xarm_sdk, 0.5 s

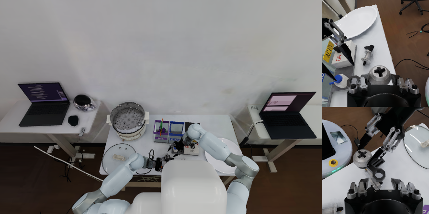R 448 -24 162, -19 53 -83, 59 73 34, 55. L 372 -1 124, 17 -69 -71, -93 13 -35, 55. Camera -68 36 1339, 64 1 -77, 1 -100 -1
right.set_servo_cartesian([447.7, -24.4, 162.4, 157.9, -26.8, 151.3])
right.set_gripper_position(521)
left.set_servo_cartesian([371.6, -1.2, 124.5, -153.4, -37.9, -115.0])
left.set_gripper_position(525)

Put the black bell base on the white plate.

right.set_servo_cartesian([439.1, -6.1, 134.3, 158.5, -27.1, 151.4])
right.set_gripper_position(121)
left.set_gripper_position(138)
